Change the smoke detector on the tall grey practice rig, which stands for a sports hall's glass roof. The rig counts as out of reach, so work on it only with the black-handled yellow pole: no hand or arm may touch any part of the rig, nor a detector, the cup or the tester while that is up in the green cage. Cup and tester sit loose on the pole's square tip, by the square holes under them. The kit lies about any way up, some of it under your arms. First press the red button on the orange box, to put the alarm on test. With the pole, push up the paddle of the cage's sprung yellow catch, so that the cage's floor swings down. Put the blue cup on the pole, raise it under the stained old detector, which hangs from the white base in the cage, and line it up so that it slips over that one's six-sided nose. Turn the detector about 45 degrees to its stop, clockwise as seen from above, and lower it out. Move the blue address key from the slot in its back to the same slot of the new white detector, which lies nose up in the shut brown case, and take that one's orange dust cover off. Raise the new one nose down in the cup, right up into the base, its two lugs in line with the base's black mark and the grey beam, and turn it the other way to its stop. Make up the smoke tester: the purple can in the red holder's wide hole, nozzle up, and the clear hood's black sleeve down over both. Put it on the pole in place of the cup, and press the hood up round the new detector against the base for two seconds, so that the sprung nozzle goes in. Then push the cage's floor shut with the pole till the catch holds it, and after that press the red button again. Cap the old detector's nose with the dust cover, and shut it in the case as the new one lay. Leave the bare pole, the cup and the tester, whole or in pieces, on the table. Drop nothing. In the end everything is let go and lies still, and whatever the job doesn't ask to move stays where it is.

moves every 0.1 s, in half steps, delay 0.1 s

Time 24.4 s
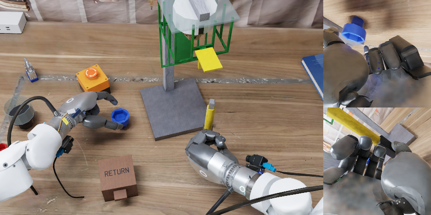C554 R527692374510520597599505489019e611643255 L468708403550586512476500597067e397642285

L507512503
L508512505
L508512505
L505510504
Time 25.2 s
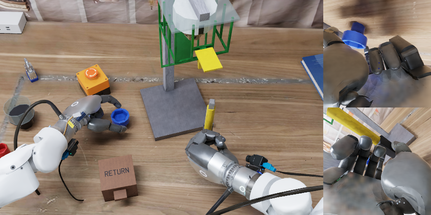C554 R527692374510520597599505489019e611643255 L470711403550586512476500597067e399644286

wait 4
L499498503
L499496506501498502500
L500498504501498502460
L503498501502500499460
L504498500501500497484
L500500500500500500484
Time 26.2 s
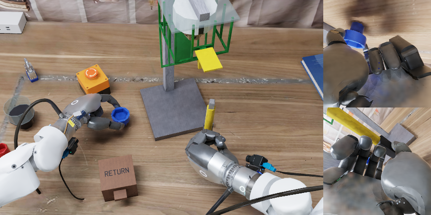C554 R527692374510520597599505489019e611643255 L470711404549586514475499597047e399644286

L499500498500500500484
L501476497
L502452499
L501454502
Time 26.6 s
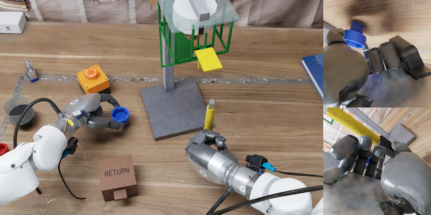C554 R527692374510520597599505489019e611643255 L470709404549586513475499597047e398643286

L501470502
R479496492500494500490 L506464487498504501490
R457490484500486500490 L509442476498508501490
R444484481500482500490 L513424475502510499490
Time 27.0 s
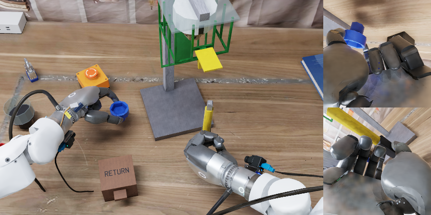C554 R525692373507521598600504492019e611643255 L470701402549586512477500597047e395640285

R466486490502490499490 L508454486502506499490
R466488490501490502490 L508456483502506499490
R456488485500486500490 L509446473500508500490
R445484483500484500490 L510428475500510500490
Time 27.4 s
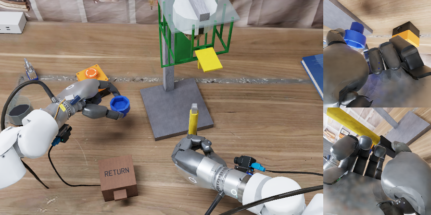C554 R516691370498521598600504501019e610643257 L472690398550586510482500598047e390635283

R464486492501490502490 L508452486500506500490
R479488496501494502490 L507454484503506501490
R483492496502494499490 L510446475500508500490
R481492495502494499490 L510428475500510500490
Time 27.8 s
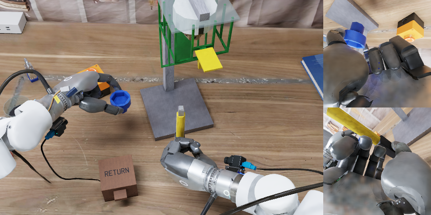C554 R510689368491521597600504508019e609644259 L474680394550586507487500599047e386629282

R486494497 L508452486502506499490
R485494498501496502490 L507454484503506501490
R481492495501494502490 L509446473500508500490
R480492494501494502490 L510428475503510501490
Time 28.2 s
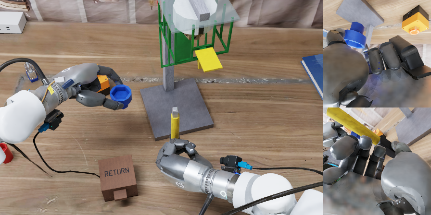C554 R507688367488521597599504511019e609644260 L475671391551586504491500600047e383624281

R487492498 L508454486503506501490e495492491
R485492498500496500490 L507456484500506500490e496496490
R481492495500494500490 L510444475497508499490
R478490495501494502490 L510424478503510501490
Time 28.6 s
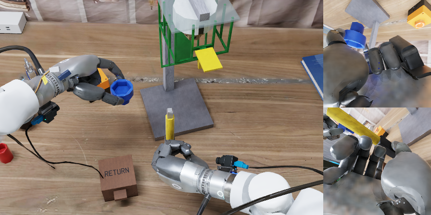C554 R504688366485521597599504515019e608645261 L477659386551586501497501600047e381619279

R486492497 L506452487503506501490
R486492497500496500490 L507454484503506501490e499504491
R482492494500494500490 L509446473500508500490e500508488
R478490495503494501490 L512426474503510498490
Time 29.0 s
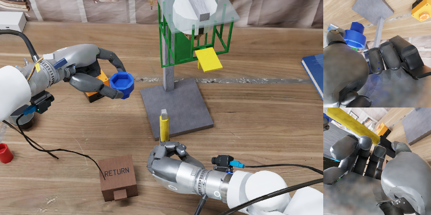C554 R501687364481521596598504518019e607645262 L478649381550586498502501600047e379615278

R486492497 L505450485502506499490
R483492496501496502490 L508458479503508501490
R481492495500494500490 L513452464500512500490e503518493
R478492495500494500490 L517440459501516502490e507528496
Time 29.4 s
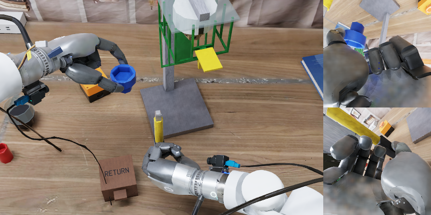C554 R498686363478521595598504521019e607646263 L480639376550586495509500600047e379614277

R475490494501492502490 L513454468502512499490
R470488490501490502490 L509470476503508498490
R470490493500492500490 L511488472502510499490
R470490493500492500490 L512494469500510500490e507524496
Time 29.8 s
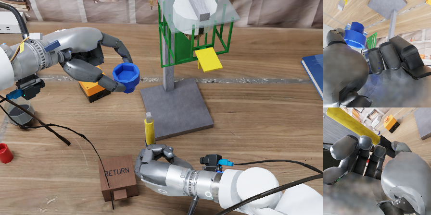C554 R493685361473521594596504527019e606646265 L483631370550586492517500599047e379617276

R471476492501492502490 L512498469500510500490e510530496
R477468493501492502490 L512498474499510498490
R485474498 L508498483500506500490
R494484501 L507500484500506500490
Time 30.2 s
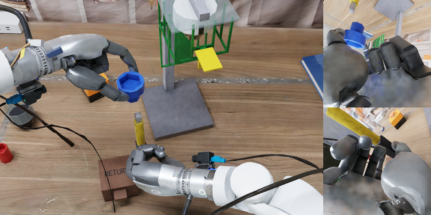C554 R488682360468521592595504532019e604647267 L485631365549586488523500597047e380620275

R498492501 L507502481500506500490
R499494503 L507502481500506500490
R499496503 L504502488e505516497
R499496503 L504506491e507518496
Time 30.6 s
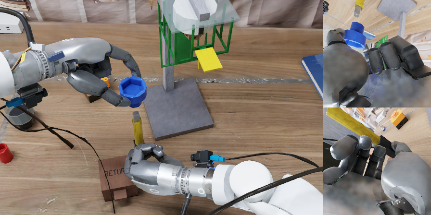C554 R488681359467521592594504532019e604647268 L486632362548587487527500596047e380621274

R499496503 L503510493
R501496502 L503514493500502500490
L502512496
L501508497
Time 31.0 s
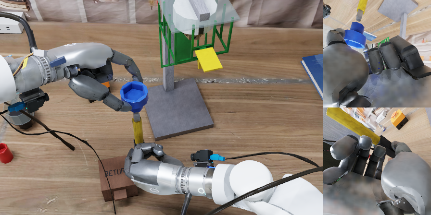C554 R488681360467521592595504532019e604647268 L486633360548587486528500596047e381623273

hold
hold
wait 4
L500504500500496500490
L499508498500492500490
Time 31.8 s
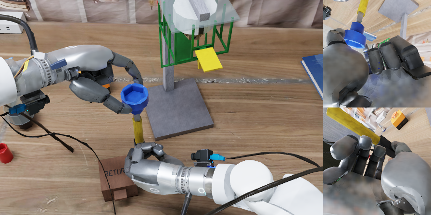C554 R488681360467520592595504532019e604646268 L486634360548587487527500596047e381624273

L501514494
L504518495
L502512496
L502514496
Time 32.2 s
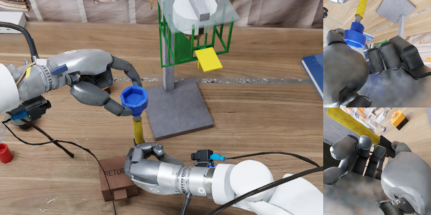C554 R488681360468520592595504532019e604646268 L486637360549587488524499597047e381624271

L500514500
L500516500
L500518500
L500518500
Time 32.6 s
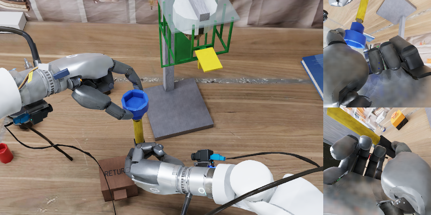C554 R488681360468520592595504532019e604646268 L486639360549587488525499597047e381625270

L500516500
L499510498
L499504498
hold
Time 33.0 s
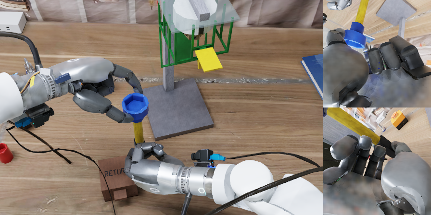C554 R488681360468520592595504532019e604646268 L486641360549587488525500597047e381626269

hold
hold
L500502500500500500526
L500502500500500500526
L502502499500500500514
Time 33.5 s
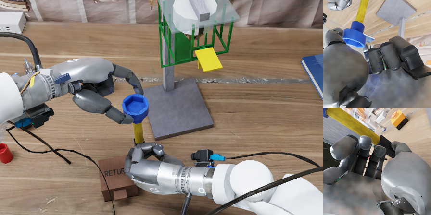C554 R488681360468520592595504532019e604646268 L486642360549587488525500597059e381626269

hold
hold
hold
L489482502
L480462505
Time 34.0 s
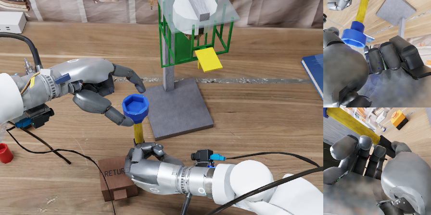C554 R488681360467520592595504532019e604646268 L486641360549586488525500597067e381625269

L471450511
L470448512
L479460511
L486474508
